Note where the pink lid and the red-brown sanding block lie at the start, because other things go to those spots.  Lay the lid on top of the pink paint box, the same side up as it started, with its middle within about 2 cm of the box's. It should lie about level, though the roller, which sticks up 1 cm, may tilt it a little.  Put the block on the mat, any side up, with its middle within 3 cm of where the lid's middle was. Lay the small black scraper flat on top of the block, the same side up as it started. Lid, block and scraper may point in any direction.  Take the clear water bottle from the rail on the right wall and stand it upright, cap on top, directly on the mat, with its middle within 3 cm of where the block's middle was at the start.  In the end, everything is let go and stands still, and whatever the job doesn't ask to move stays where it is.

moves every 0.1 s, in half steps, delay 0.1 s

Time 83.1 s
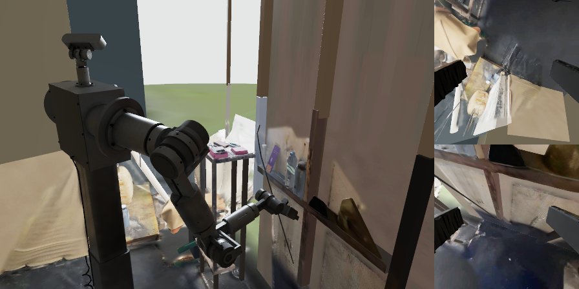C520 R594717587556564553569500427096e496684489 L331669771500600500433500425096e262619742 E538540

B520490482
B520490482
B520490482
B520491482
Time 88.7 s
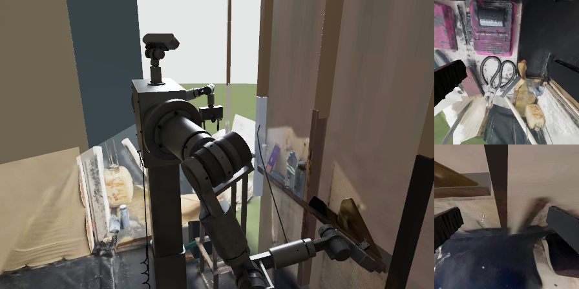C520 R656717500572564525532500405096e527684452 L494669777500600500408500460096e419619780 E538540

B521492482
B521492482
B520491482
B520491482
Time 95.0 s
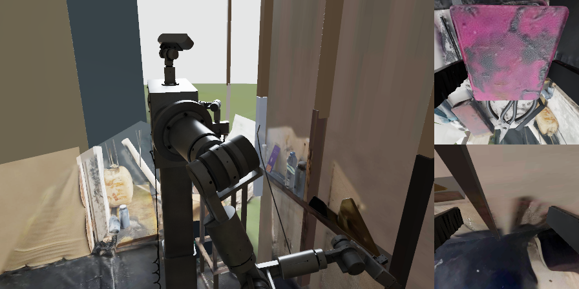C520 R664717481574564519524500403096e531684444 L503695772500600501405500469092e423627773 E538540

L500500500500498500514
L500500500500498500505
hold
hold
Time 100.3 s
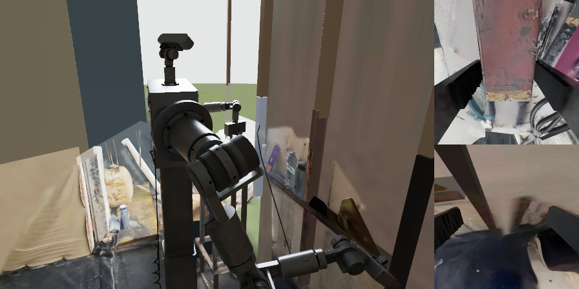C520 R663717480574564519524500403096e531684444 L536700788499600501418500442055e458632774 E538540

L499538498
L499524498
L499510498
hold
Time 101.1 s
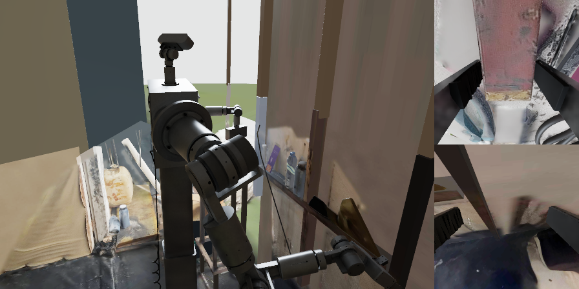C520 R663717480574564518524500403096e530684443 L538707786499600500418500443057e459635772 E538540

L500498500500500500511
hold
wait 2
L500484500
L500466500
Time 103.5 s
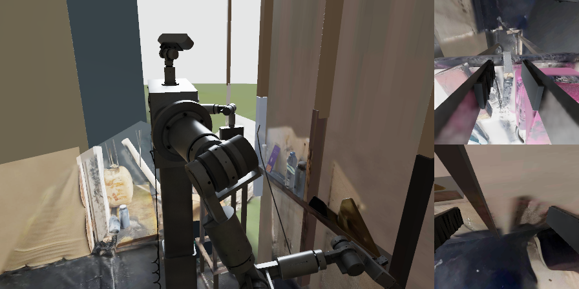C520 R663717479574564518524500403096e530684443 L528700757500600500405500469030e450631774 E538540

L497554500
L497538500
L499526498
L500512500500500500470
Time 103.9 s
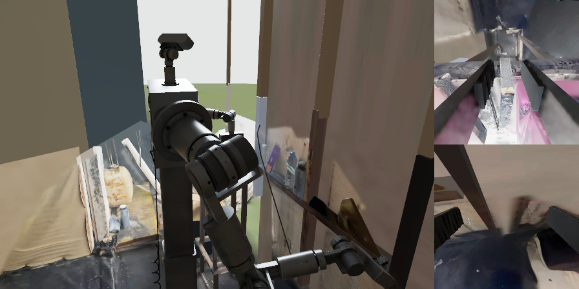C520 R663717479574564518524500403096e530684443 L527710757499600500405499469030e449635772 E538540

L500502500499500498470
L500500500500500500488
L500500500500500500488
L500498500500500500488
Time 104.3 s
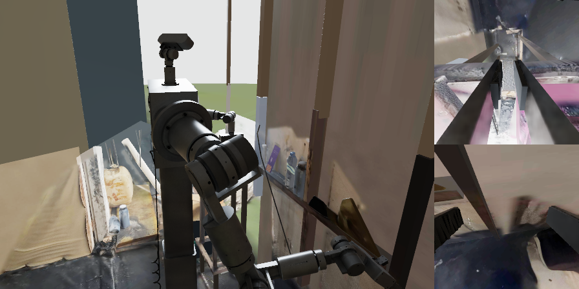C520 R663717479574564518524500403096e530684443 L527711757500600500405500469013e449635772 E538540

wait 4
L500486500
L500474500
L505450503502498499490
L511432507502496499490
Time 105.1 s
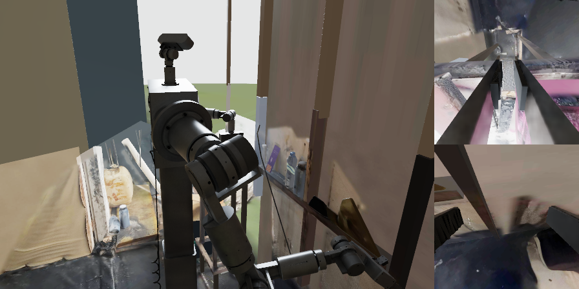C520 R663717479574564518524500403096e530684443 L527707757499600500405499468013e450635772 E538540

L548452528499480498490
L583476548499464498490
L590490548500464497490
L586496546500466497490
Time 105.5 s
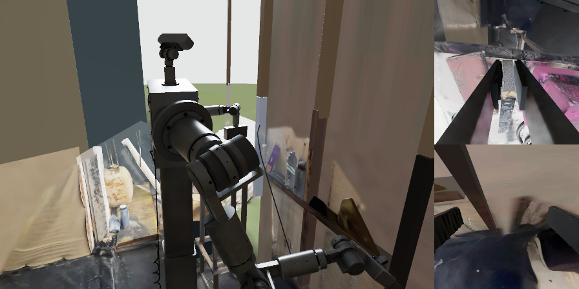C520 R663717481574564519524500403096e530684444 L537699765499600501413500451013e458637771 E538540

L558516530499476498490
L533532515499488498490
L512528506
L503518500
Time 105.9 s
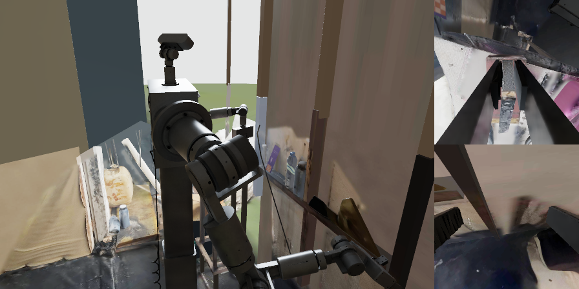C520 R663717479574564518524500403096e530684443 L549703770500600500421500439013e470641766 E538540

L500510500
hold
hold
hold
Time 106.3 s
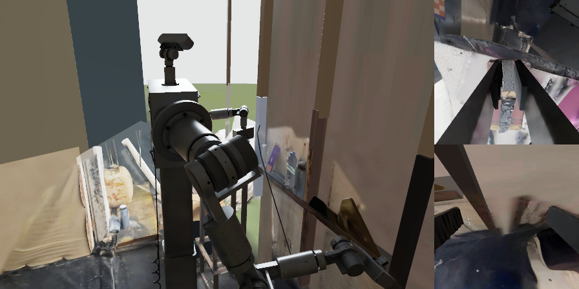C520 R663717479574564518524500403096e530684443 L550705770500600500421500439013e470642766 E538540

L500500500500500500518
L500500500500500500518
L500500500500500500510
hold
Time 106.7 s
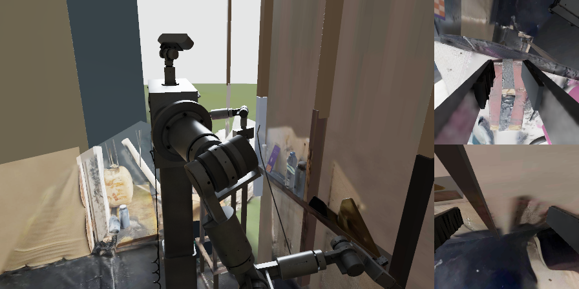C520 R663717479574564518524500403096e530684443 L550705770500600500421500439030e470642766 E538540

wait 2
L500482500
L500466500
L518448488496494495518
L533436473495490491518
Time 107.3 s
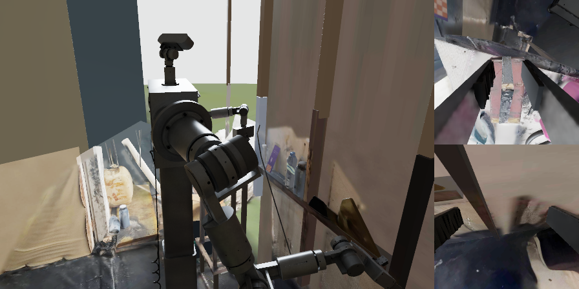C520 R663717479574564518524500403096e530684443 L550700770500600500421500439037e472642766 E538540

L561448448490482482500
L584464429485476476500
L589470422483474475500
L590470421483474475500
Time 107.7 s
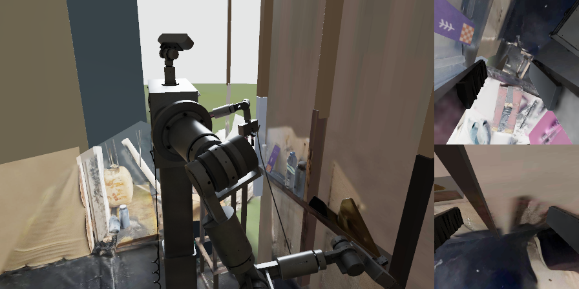C520 R663717479574564518524500403096e530684443 L564691758515599492432505427048e477645762 E538540

L589468422484474474500
L588468421484474474500
L588470421484476474500
L588470421484476474500
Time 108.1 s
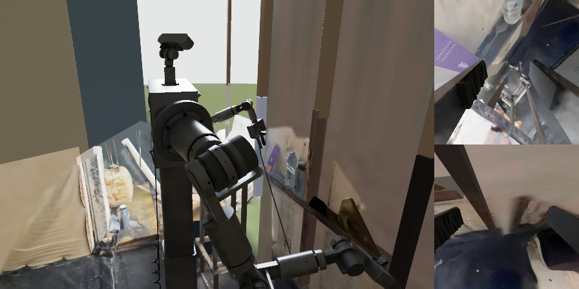C520 R663717479574564518524500403096e530684443 L583684741536592486449507414048e485651753 E538540

L586470422483474475500
L586470422483474475500
L578472428484478477500
L569476436486480480500
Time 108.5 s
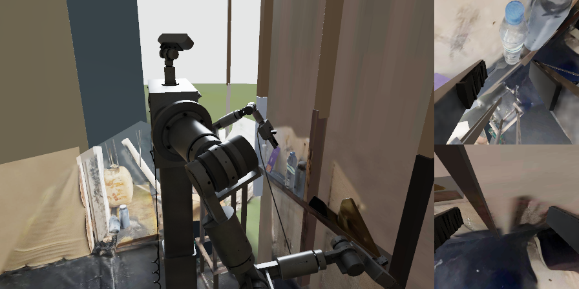C520 R663717479574564518524500403096e530684443 L602678725556581484469503405048e491658742 E538540

L547484454491486486500
L530490468495492491500
L514494486496496495500
L502498496
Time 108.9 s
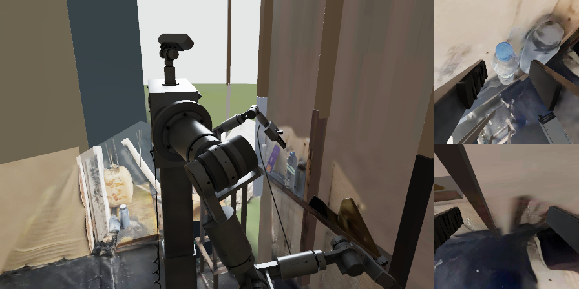C520 R663717479574564518524500403096e530684443 L612674716565575485478500403048e495662734 E538540

hold
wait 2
L511506501
L521514501
L536528499
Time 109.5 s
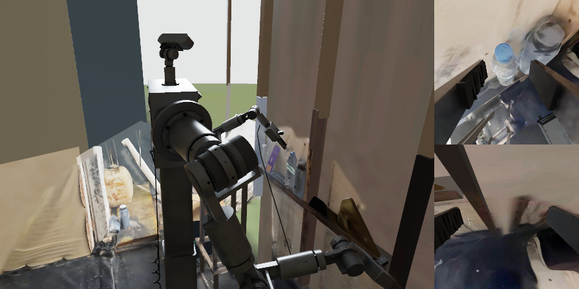C520 R663717479574564518524500403096e530684443 L614676716565575485478500402048e496662733 E538540

L548538499
L543538496
L536536494
L526526494
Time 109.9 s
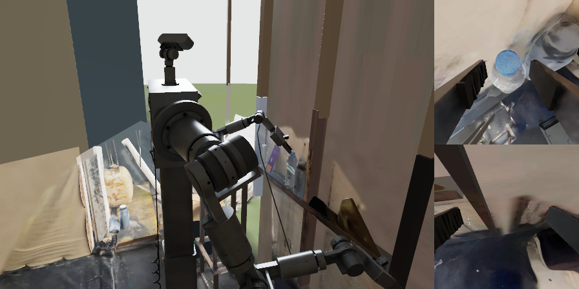C520 R663717479574564518524500403096e530684443 L622684716565575485478500402048e500662730 E538540

L516516495
L507508496500498500460
L502502499500498500460
L500498500500500500468
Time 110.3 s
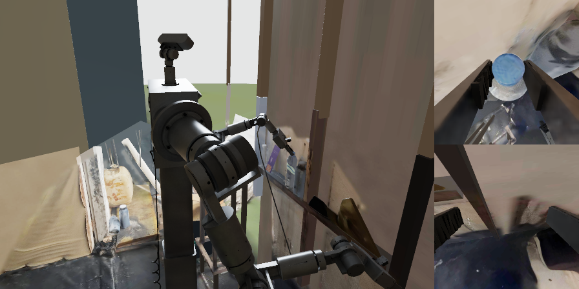C520 R663717479574564518524500403096e530684443 L625687715565575486479500402033e501662728 E538540

L500498500500500500468
L502498499500500500468
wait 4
L497484503
L494470502
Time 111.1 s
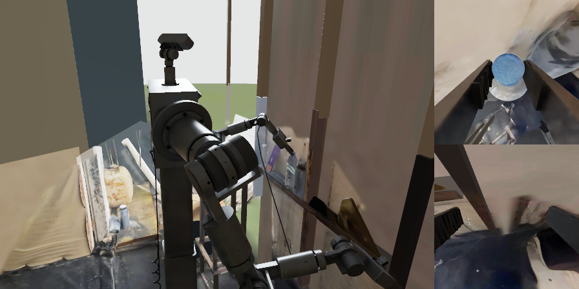C520 R663717479574564518524500403096e530684443 L625686715565575485478500402033e502662728 E538540

L491440508
L486416511
L483396514
L481386515
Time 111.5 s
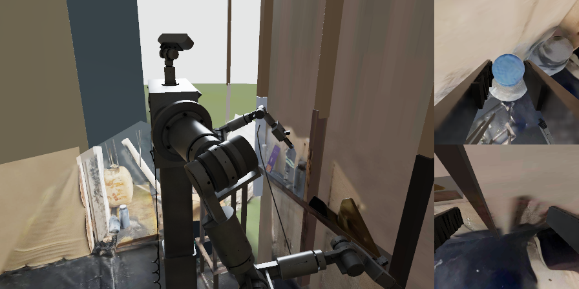C520 R663717479574564518524500403096e530684443 L622672717564575485478500402033e505658731 E538540

L472386526
L462390536
L448406550500496497490
L437420559500494497490
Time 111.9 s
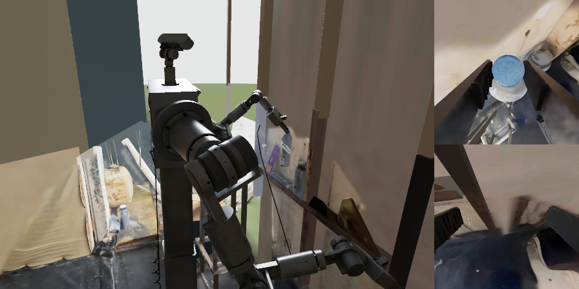C520 R663717479574564518523500403096e530684443 L615650723565575486479500402033e509651736 E538540

L428444570500494500490
L421460577500494500490
L417480581500494500490
L416494584500494500490
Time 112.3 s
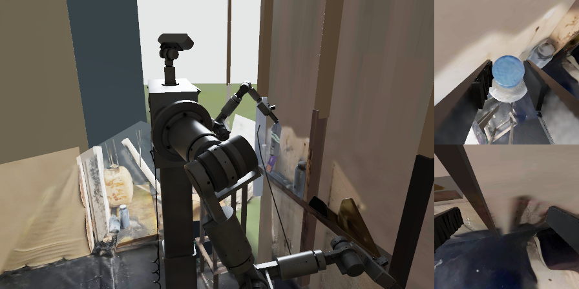C520 R663717479574564518523500403096e530684443 L599639738566575488483500402033e502648746 E538540

L415500585500492500490
L414500584500492500490
L414500581500494500490
L415500583500494500490
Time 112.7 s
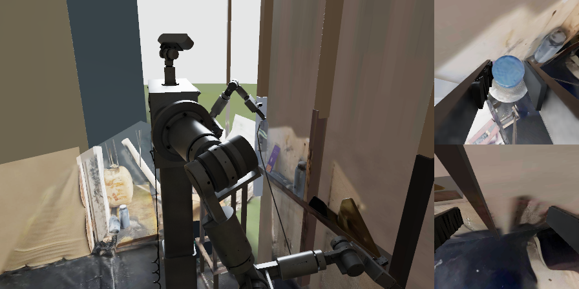C520 R663717479574564518524500403096e530684443 L580638756566574491488499401033e487649755 E538540

L413500584501494502490
L412500582501494502490
L414500581500492500490
L415500582500492500490
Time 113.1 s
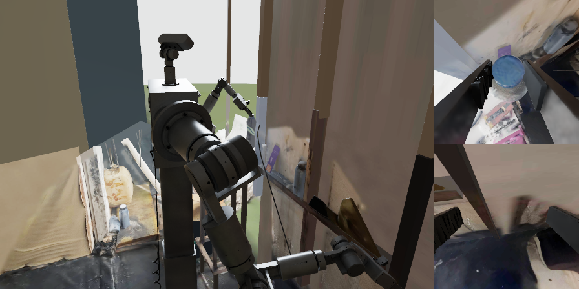C520 R663717479574564518524500403096e530684443 L561638774566575495492500400033e472649762 E538540

L415500582500494500490
L414500581500494500490
L414500581500494500490
L414500581500494500490
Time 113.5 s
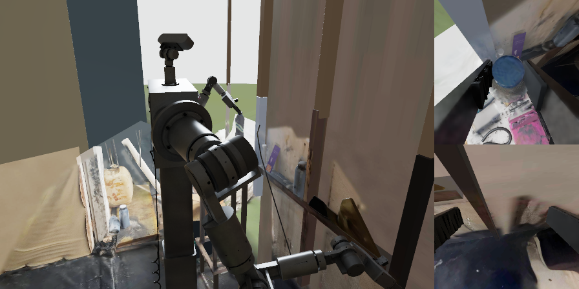C520 R663717479574564518524500403096e530684443 L543638791567574498497500400033e461649764 E538540

L414498581500492500490
L415498582500492500490
L417504581500494500490
L417510578500494500490
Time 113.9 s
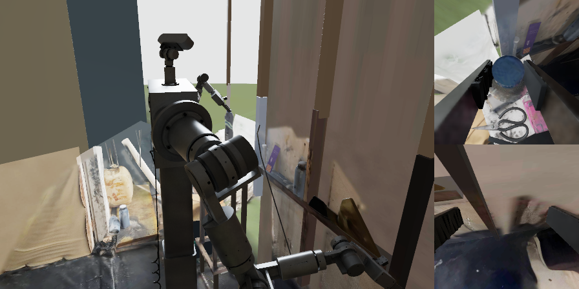C520 R663717479574564518524500403096e530684443 L524639809567574501502500400033e454648766 E538540

L442540555
L468566531
L486558511
L496538501
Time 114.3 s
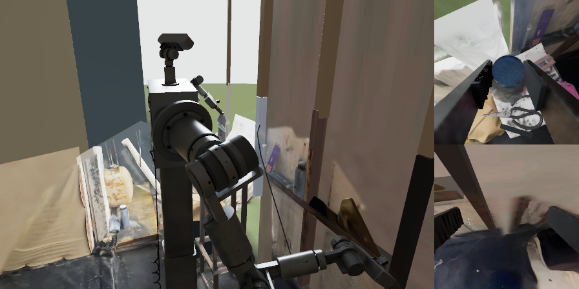C520 R663717480574564518524500403096e530684443 L513648820567574503504500400033e450650765 E538540

L500524500e517516486
L500518500e517512489
L502508499
hold
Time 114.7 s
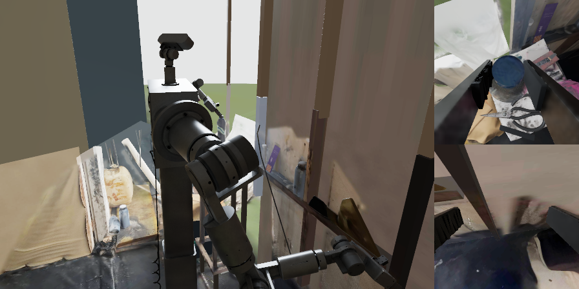C520 R663717480574564518524500403096e530684443 L512653820567575503504500400033e452653762 E538540

hold
hold
L500498500500498500534
L500498500500498500534
L500500500500500500523
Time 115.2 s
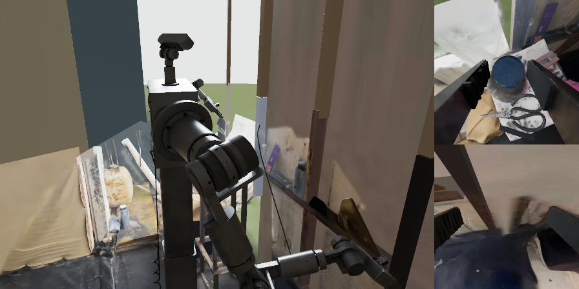C520 R663717480574564518524500403096e530684443 L512653820567575503505500400054e452654762 E538540

hold
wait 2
L490486500
L479474499
L460454499
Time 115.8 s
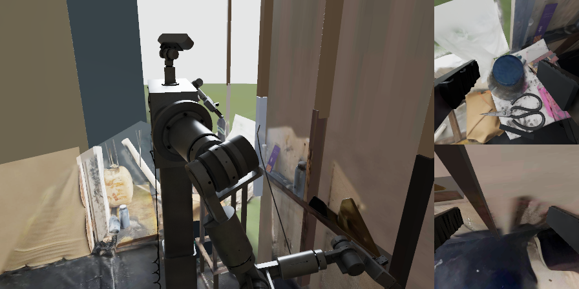C520 R663717480574564518524500403096e530684443 L511652819567575503505500400066e451652763 E538540

L448440499
L457450501
L470466501e515478516
L484482500e519488508
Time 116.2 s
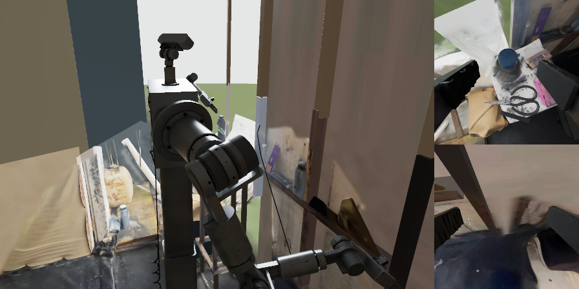C520 R663717480574564518524500403096e530684443 L501642819566575503505500400066e449648767 E538540

L498492501
hold
hold
hold
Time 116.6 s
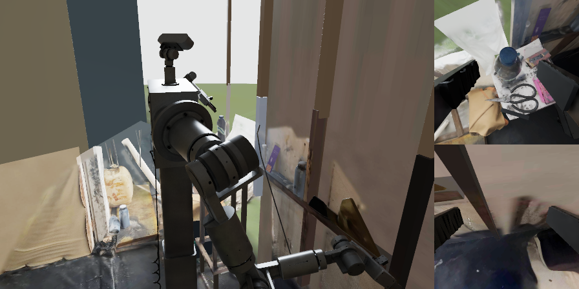C520 R663717480574564518524500403096e530684444 L500641819567574503505500400066e451647768 E538540

hold
hold
hold
hold
